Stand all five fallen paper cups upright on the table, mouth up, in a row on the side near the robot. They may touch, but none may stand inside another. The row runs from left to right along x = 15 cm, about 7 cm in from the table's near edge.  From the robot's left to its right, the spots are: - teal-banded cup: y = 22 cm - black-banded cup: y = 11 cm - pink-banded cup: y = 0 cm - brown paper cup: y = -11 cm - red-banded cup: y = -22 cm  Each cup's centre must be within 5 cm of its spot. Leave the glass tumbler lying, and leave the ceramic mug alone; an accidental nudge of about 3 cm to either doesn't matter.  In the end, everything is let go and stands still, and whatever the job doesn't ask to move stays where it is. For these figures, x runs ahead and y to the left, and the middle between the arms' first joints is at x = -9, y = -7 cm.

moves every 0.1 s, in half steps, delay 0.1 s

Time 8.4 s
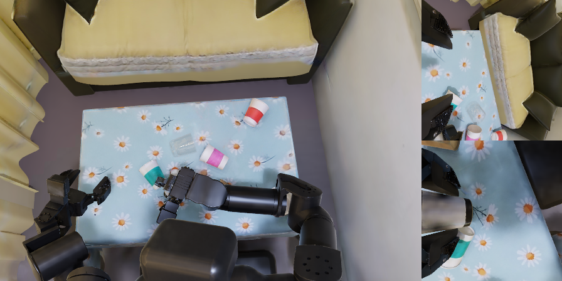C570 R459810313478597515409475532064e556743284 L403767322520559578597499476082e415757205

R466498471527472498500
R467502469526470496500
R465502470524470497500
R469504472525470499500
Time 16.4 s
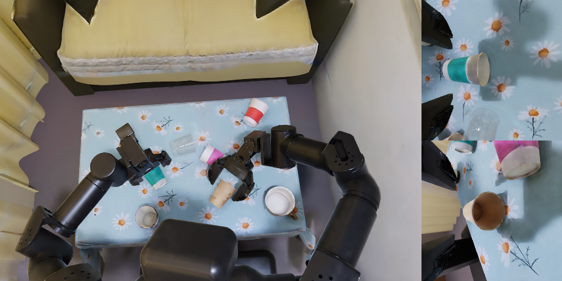C570 R501806306458573446579500438083e579708299 L442808327505600497583498556082e388739261

Le495486510
R497498499
R497496499
R497498499
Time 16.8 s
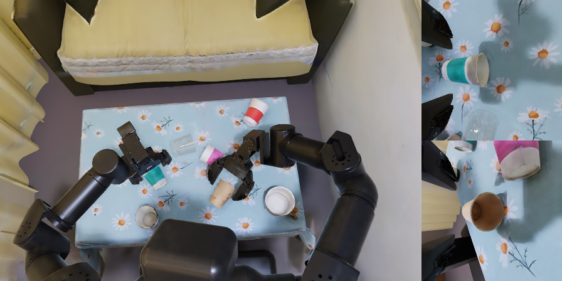C570 R501806306459573446580500439083e578709299 L441808328503600496583500556082e387736264

hold
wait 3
R496512498 L499512503500496500500
R492524495 L500524507500494500500
R490536492500502500500 L499532503
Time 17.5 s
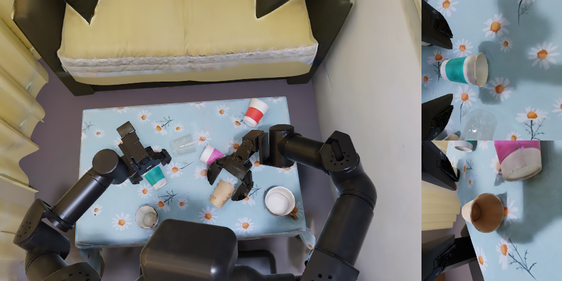C570 R500807306459573446580500440083e577710299 L441809328503600496582500558082e387736264

R492540491 L503534498e496486512
R497532490 L502530496e490480515
R499524494 L495520499
R498520497 L496518500
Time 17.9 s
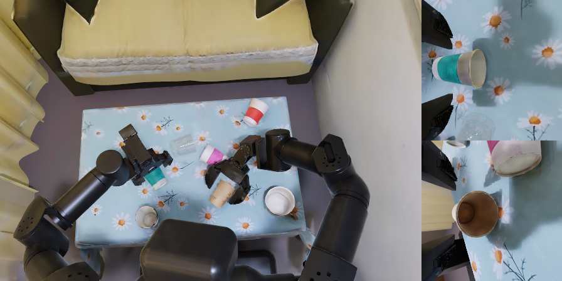C570 R498814304459573446580500439083e574714299 L442815329503600496581500558082e387734266

R497520495 L497518499
R499520494 L502518499e496488509
R500520496 L503520498e496486512
R500518496 L497518499
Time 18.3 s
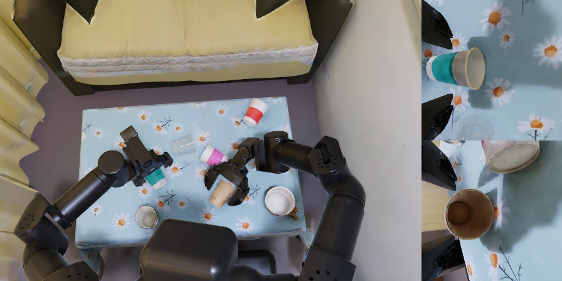C570 R498817304459573446580500439083e572716299 L442818329503600496581500558082e387733267

R500516496 L496514500
R500514496 L500512500
R501512497 L502512499
R501512497 L502512499e498490508
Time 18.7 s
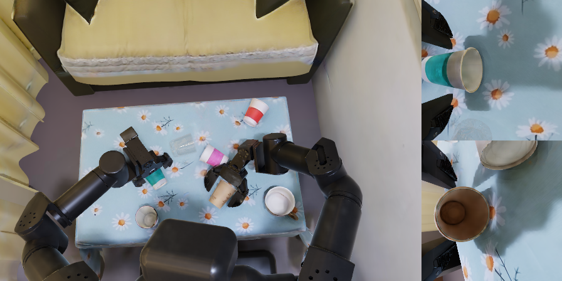C570 R497820303459573446580500439083e571718298 L441821329503600496581500559082e387732268

R501508497 L501508497e495486510
R499508498500500500494 L497504499500498500494
R499508498500500500494 L498506501500498500494
R501506497500502500494 L499506498500500500487
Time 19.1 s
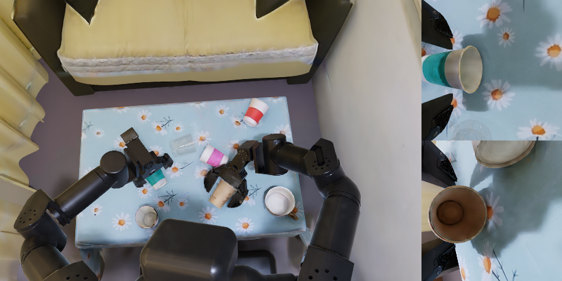C570 R497821303459573446580500439081e570719298 L441822329503600496581500559081e387731269

R502502499500502500487 L501504497500500500487
R502502499500500500487 L501502497500500500487
R502502499500500500487 L499502498498500501487
R502502499499500498487 L499502498498500501487
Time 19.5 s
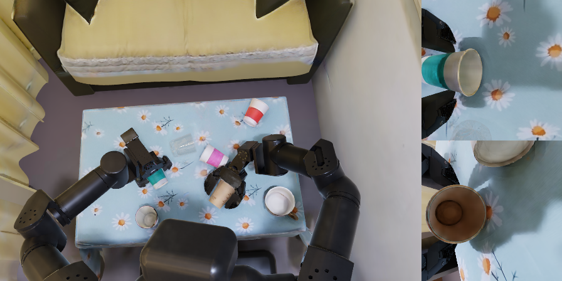C570 R497822303458573446579501439068e570719298 L441822329503600496581500559067e387731269

R502502499499500498487 L499502498500500500487
R500502500500500500487 L499502498500500500494
R500500500500500500487 L499502498500500500494
R500500500500500500494 L499502498500500500494
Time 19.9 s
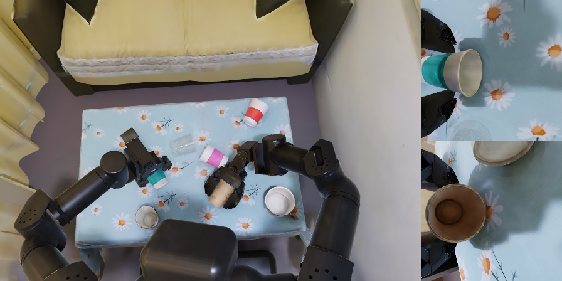C570 R497822303458573446579500439062e570719298 L441822329503600496581500559066e387731269

R500500500500500500494 L499502498500500500504
R501488497498504497494 L499492498500502500500
R501476497496508493504 L497482499503504501500
R498472497492518486500 L497468502512510497500
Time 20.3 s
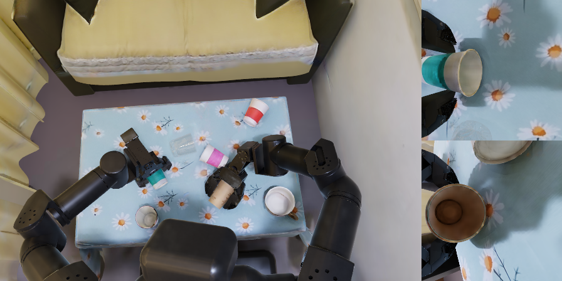C570 R497821302459574446578498437062e571718298 L441822328503600496581500559066e386731268

R496476493489526481500 L494458506521516496500
R495480489488528479500 L487454501521518496500
R495480489488526479500 L485452498521518496500
R494480487486526481500 L476450496523518495500
